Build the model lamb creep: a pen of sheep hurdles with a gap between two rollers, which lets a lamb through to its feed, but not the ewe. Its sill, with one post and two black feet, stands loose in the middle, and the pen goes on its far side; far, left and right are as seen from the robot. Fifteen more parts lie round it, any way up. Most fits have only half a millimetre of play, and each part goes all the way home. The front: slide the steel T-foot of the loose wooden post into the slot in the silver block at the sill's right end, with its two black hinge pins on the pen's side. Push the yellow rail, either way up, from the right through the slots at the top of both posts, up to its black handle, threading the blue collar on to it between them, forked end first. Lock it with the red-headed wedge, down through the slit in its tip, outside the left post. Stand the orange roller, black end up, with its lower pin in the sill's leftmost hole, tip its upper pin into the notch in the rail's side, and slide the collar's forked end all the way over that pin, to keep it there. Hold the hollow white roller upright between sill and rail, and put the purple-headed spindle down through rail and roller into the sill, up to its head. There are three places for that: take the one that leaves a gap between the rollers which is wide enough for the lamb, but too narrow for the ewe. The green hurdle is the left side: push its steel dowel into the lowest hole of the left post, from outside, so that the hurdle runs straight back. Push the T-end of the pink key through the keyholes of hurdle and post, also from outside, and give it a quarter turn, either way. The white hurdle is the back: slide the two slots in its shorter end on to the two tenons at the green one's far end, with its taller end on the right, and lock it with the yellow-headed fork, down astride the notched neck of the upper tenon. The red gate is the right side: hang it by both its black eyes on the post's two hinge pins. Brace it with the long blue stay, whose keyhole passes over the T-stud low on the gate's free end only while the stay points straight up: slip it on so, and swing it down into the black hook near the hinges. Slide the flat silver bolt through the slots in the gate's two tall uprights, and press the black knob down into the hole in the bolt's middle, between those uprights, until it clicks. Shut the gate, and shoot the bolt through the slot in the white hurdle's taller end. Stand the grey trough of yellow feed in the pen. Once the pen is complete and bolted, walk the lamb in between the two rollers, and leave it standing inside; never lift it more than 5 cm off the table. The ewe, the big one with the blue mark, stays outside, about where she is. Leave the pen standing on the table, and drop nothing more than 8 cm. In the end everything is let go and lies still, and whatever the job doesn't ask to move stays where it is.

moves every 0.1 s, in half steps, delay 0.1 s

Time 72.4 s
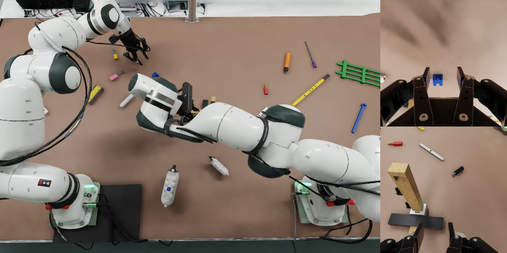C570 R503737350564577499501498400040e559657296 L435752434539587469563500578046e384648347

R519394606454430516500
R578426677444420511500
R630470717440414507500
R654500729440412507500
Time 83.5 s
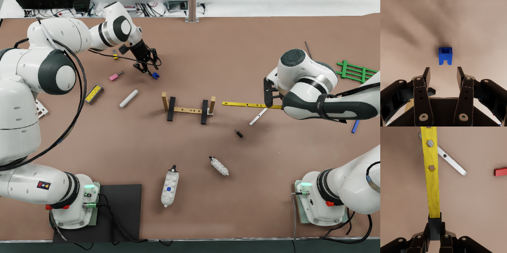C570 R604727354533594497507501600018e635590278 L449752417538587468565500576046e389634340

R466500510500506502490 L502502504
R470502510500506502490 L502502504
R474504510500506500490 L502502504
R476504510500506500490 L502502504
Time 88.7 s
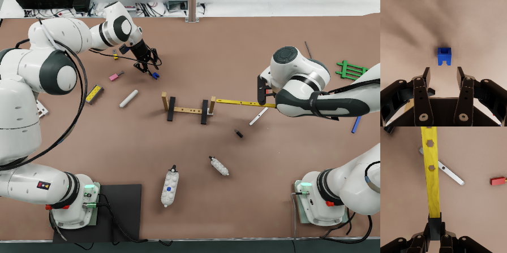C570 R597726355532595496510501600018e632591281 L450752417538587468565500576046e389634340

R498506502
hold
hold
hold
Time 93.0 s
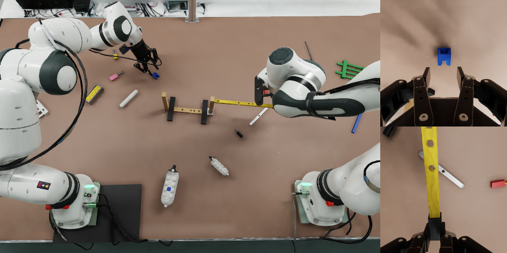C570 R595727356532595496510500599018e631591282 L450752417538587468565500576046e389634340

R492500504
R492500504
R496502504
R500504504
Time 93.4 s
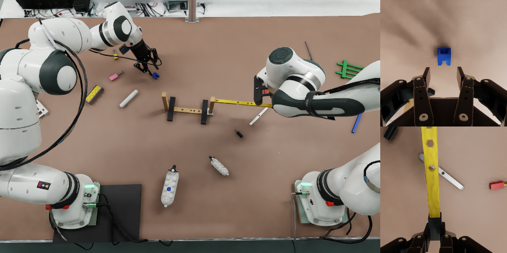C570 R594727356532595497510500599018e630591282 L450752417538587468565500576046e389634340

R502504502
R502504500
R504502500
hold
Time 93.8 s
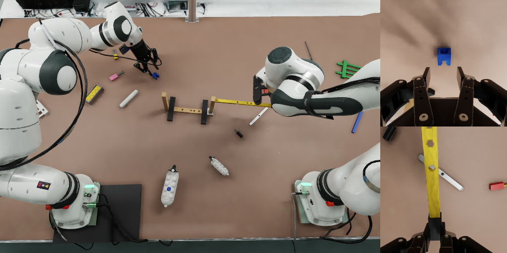C570 R593727356532595496510500599018e630591283 L450752417538587468565500576046e389634340

R504500498
R504500498
R504500498
R504500498
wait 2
R494500500
R486500502
R478500502
R472500504
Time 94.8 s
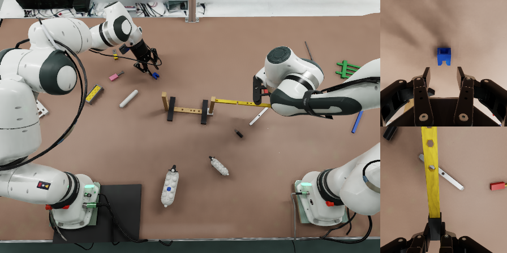C570 R593727356533594496510501599018e629591283 L450752417538587468565500576046e389634340

R458500506
R446500507
R432500507
R424500509
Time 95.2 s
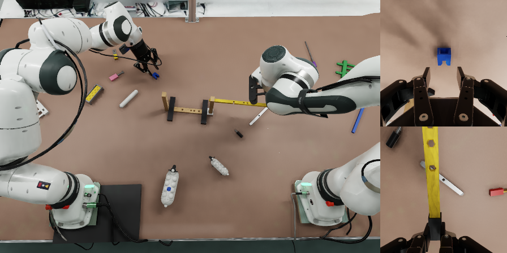C570 R588727357532595495509502600018e627592285 L450752417538587468565500576046e389634340

R418500509
R416500511
R416502511
R416502511
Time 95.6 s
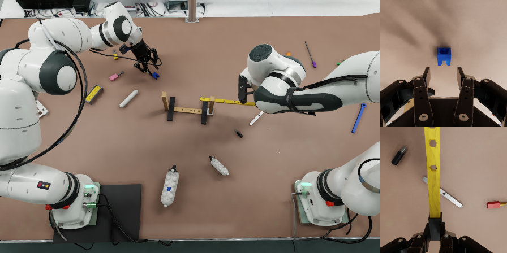C570 R578727358532594495508502600018e621593288 L450752417538587468565500576046e389634340

R416502511
R416500511
R430500509504504500490
R442500509504504500490
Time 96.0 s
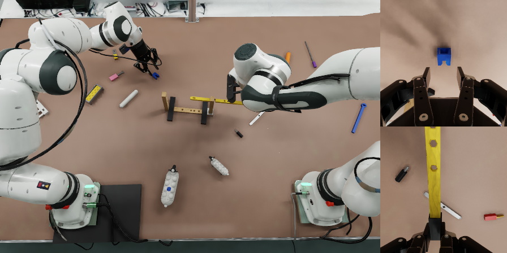C570 R567727359533594495508502600018e615595292 L450752417538587468565500576046e389634340

R458500506504504502490
R470498504504506502490
R480496502504506502490
R482496502504506502490
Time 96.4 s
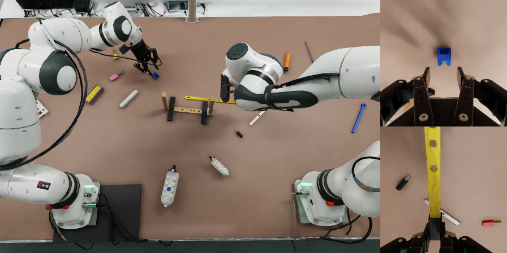C570 R562728360533594495508502600018e612597294 L450752417538587468565500576046e389634340

R482496502504506502490
R484496502504506502490
R484496502504506502490
R484496502504506502490
R486496504504504502490
R488498504
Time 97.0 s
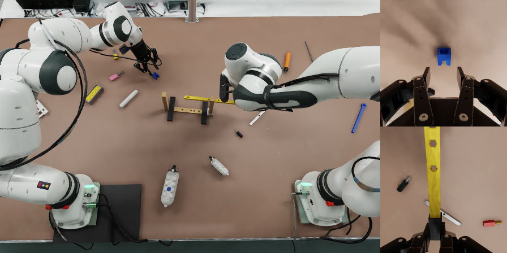C570 R561727359533594495509502600018e612597294 L450752417538587468565500576046e389634340

R498500504
R504500504
R506502504
R506502504
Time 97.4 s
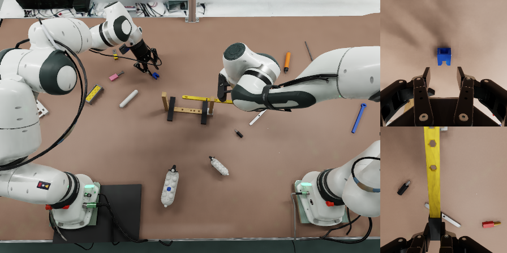C570 R560727360532595496510501599018e611597294 L450752417538587468565500576046e389634340

R506502504
R506502504
R506502502
R506502502
R504502502
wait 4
L502512500
L504522498
L504530498
L506536496
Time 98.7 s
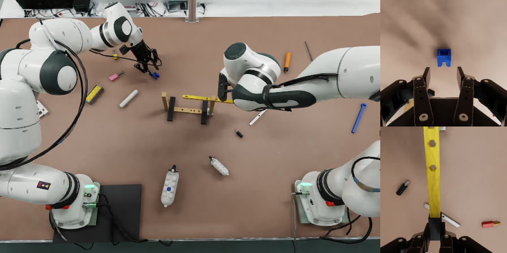C570 R560727360532595496510501599018e611597294 L450753417538587468565500576046e389635340

L506532498
L506526498
L504516500
L504508502
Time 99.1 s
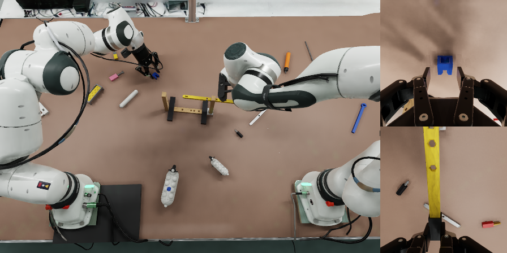C570 R560727360532595496510501599018e611597294 L450758416538587468564501577046e390637341

L502504502
L502502502
L502502502
L502504502
L502504502
L502506502
L504504502
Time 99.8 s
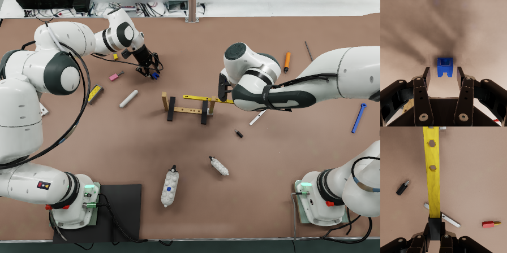C570 R560728360532595496510501599018e611597294 L450759416538587468564501577046e390638342

L504504502
L502504502
L502504502
L502502504
L502502504
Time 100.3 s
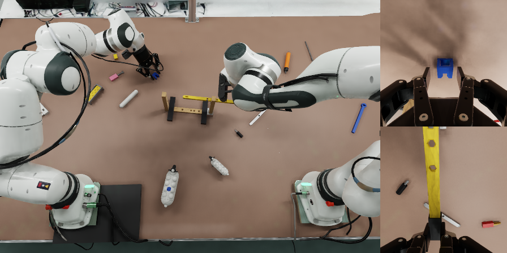C570 R560728360532595496510501600018e611597294 L451760416538587468564500577046e390638342

L502500504500502500460
L502500504500502500460
L502500504500502500460
L500500502500502500474
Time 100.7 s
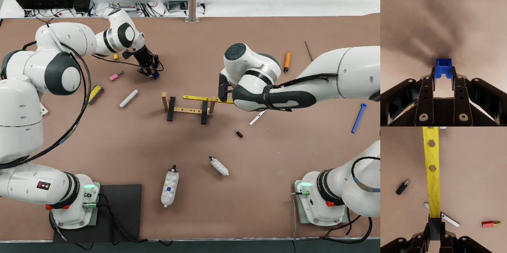C570 R560728360532595496510501600018e611597294 L451760416538587468564500577025e390638342

L498500500500500500476
L496500500500500500476
L496500498500500500476
L496500498
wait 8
L498482498
L500464496
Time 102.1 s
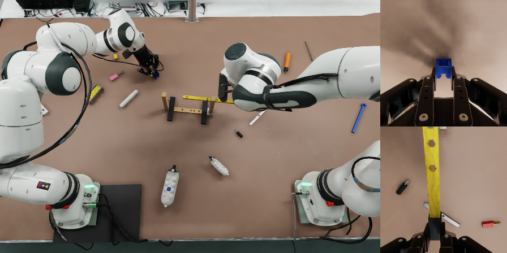C570 R560727360532595496510501600018e612597294 L451760417538587468565500576024e390638342

L512430478500494500490
L528398458500490500490
L557372415500476500490
L577356377500462502490
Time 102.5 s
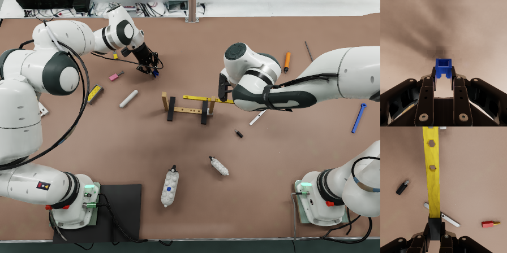C570 R560727360532595496510501600018e612597294 L452754416538587469564499577024e390633339

L589352347500450502490
L590352327500444504490
L578362327500444502490
L566374335500446502490
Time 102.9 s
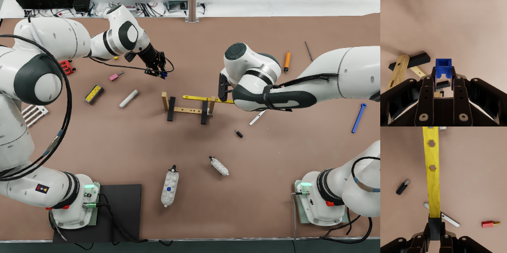C570 R560727360532595496510501600018e612597294 L467734399544587478546500589024e392614323

L553398355500450500490
L549418370500456500490
L543454390500462500490
L543480404500468500490
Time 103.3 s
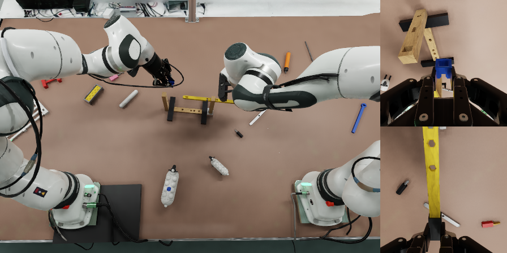C570 R560727360532595496510500600018e612597294 L477720379548587488524500597024e391600303

L531508432500476498490
L520526454500484498490
L512528476500490498490
L508524488500492498490
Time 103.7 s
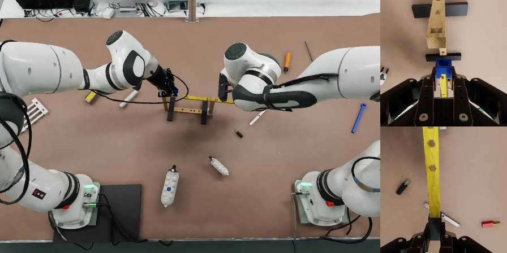C570 R560727360532595496510500600018e612597294 L480721370548587493515500599024e391597297

L514518494
L516516496
L518514496
L518512496
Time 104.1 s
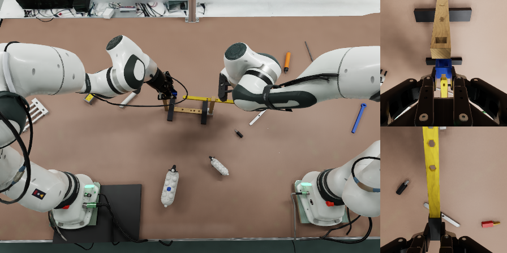C570 R560727360532595496510500600018e612597294 L479725369548587494512501599024e391598298

L520506496
L520502496
L520498496
L520496496
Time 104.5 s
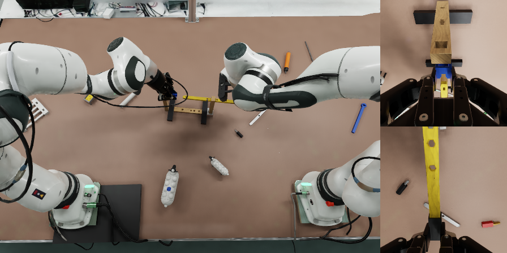C570 R560727360532595496510500600018e612597294 L479727369548587494512501599024e392598299

L520496496
L520496496
L516496496
L510498500
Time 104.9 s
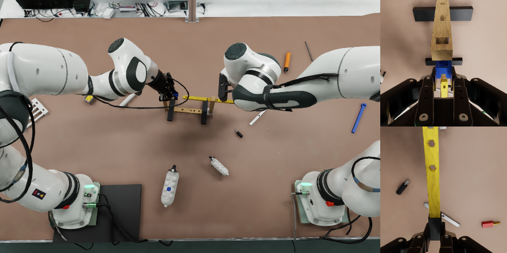C570 R560727360532595496510501600018e612597294 L481726368549587494512500599024e392598299

hold
L498500504
L498500504
hold
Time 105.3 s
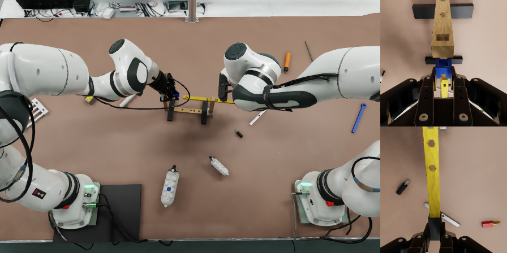C570 R560727360532595496510501600018e612597294 L482726368549587495512499599024e392598299

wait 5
L508500500
L512500500
L514502500
L514502500500498500490
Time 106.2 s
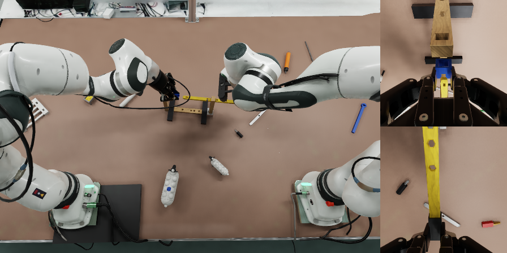C570 R560727360532595496510501600018e612597294 L482726368550587495512499599024e392598299

L512502500
L510502500
L508502500
L508500500
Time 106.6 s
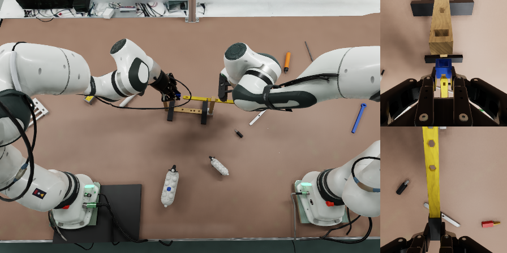C570 R560727360532595496510501600018e612597294 L483726368550587494512499599024e393599300

L508500500
L508500500
L508500500
L506502500
hold
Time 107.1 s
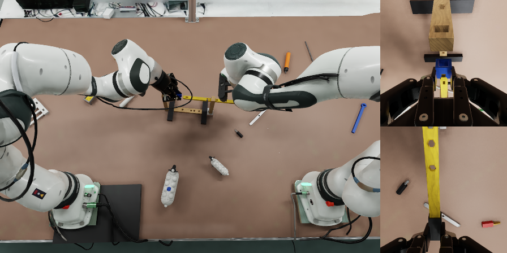C570 R560727360532595496510501600018e612597294 L485726368550587495511499599024e393599300

L500502502
L500500502
hold
L500500502
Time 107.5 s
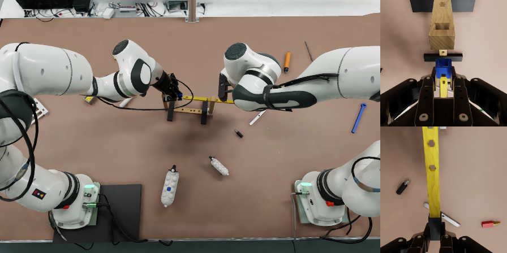C570 R560727360532595496510501600018e612597294 L485726368550586495511500599024e393599300

L500500500
L502500500
hold
hold
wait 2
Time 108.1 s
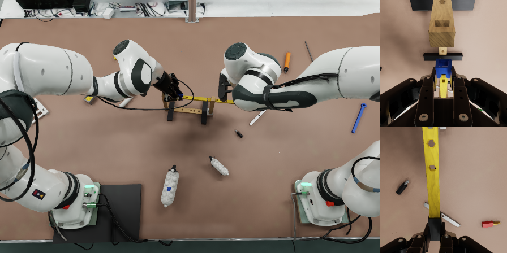C570 R560727360532595496510501600018e612597294 L486726368550586495510500599024e394599300

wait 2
L500502500
L502502500
hold
L504500500
hold
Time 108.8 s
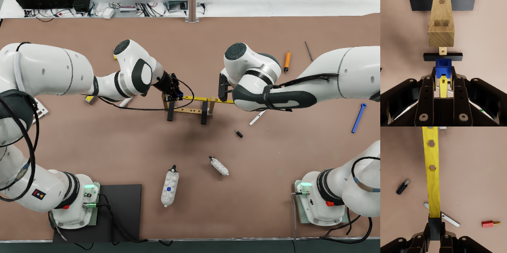C570 R560727360532595496510501600018e612597294 L486726368550587495511499599024e394599300

L502500500
L502500500
L502500498
hold
L504500500500500498490
L504500500
L506500500
L508500500
L510498498
L512498498
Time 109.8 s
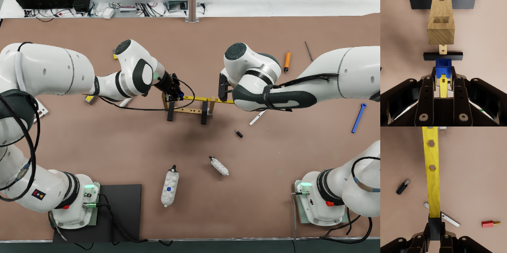C570 R560727360532595496510501600018e612597294 L487727368550587495511500599024e394600300

L512498498
L512500498
L510500498
L510500498
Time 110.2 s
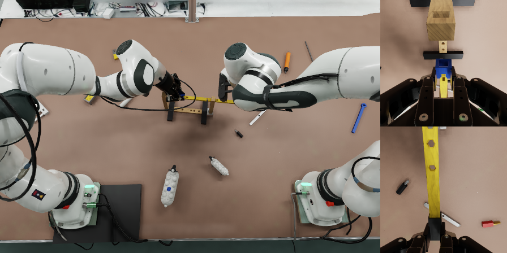C570 R560727360532595496510501600018e612597294 L488727368550587495511499599024e395600301

L508498498
L506498498
L504498500
hold
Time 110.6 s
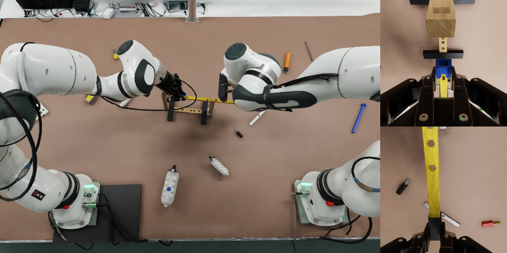C570 R560727360532595496510501600018e612597294 L489727368550586495511499599024e395600301

hold
L510500498
L516500498
L522500496
L526500496
L530500496
L532500496
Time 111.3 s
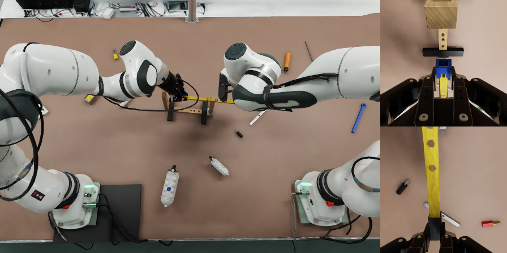C570 R560727360532595496510501599018e612597294 L492726367550586495511499599024e396601301

L538500496
L544500496
L548500494
L550500496
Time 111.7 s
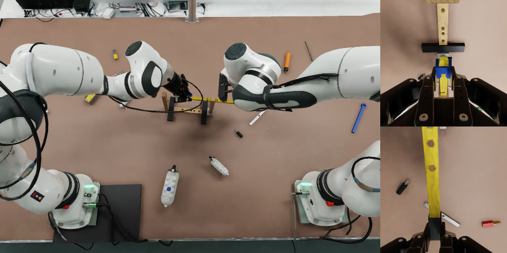C570 R560727360532595496510501599018e612597294 L497726367550586495511499599024e398602302

L550500496
L552500496
L548500496
L546500498
